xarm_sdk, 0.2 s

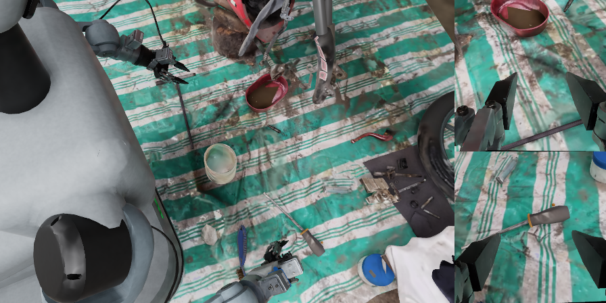R 325 -336 193, 70 12 -70, 1 -99 -15, 70. L 303 339 206, 68 -34 -65, -50 -86 -8, 47. Camera 125 -316 1150, 17 33 -93, 89 -46 0
right.set_servo_cartesian([325.4, -336.2, 193.5, -167.6, -43.9, -8.0])
right.set_gripper_position(591)
left.set_servo_cartesian([303.3, 339.1, 206.2, -172.8, -48.8, -35.8])
left.set_gripper_position(395)

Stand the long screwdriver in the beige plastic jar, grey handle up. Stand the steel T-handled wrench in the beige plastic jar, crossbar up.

right.set_servo_cartesian([344.9, -332.7, 176.0, -163.9, -38.2, -17.4])
right.set_gripper_position(585)
left.set_servo_cartesian([302.6, 349.3, 184.2, -170.6, -45.1, -43.9])
left.set_gripper_position(384)
